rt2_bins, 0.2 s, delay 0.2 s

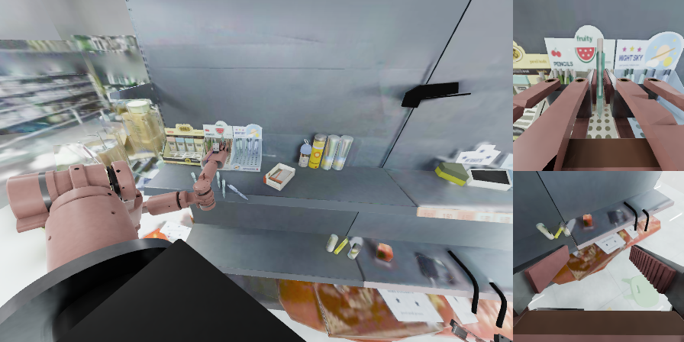R 566 -443 -216, 72 3 -69, 1 -100 -3, 81. L 596 614 138, 85 52 0, 52 -85 0, 9. Base. Head 34 34. Camera 48 29 529, 67 46 -58, 57 -82 0

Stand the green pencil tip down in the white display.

0 128 128 128 128 128 128 0 130 129 123 128 128 128 240 128 128 128 128 128
